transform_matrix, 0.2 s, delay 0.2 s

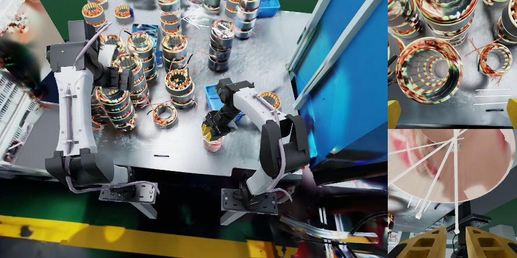R 208 -52 129, -25 45 -85, -86 -51 -2, 16. L 278 273 318, 47 1 -88, 1 -100 -1, 94. Camera -177 -14 878, 48 2 -88, 8 -100 2
right matrix: 0.443 -0.860 -0.252 0.208 -0.731 -0.509 0.454 -0.052 -0.519 -0.017 -0.855 0.129; gripper: 0.016
left matrix: 0.883 0.009 0.470 0.278 0.005 -1.000 0.009 0.273 0.470 -0.006 -0.883 0.318; gripper: 0.094

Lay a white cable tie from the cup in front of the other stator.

right matrix: 0.451 -0.841 -0.299 0.205 -0.724 -0.540 0.429 -0.044 -0.522 0.023 -0.852 0.119; gripper: 0.008
left matrix: 0.882 0.009 0.470 0.278 0.005 -1.000 0.009 0.273 0.470 -0.006 -0.882 0.318
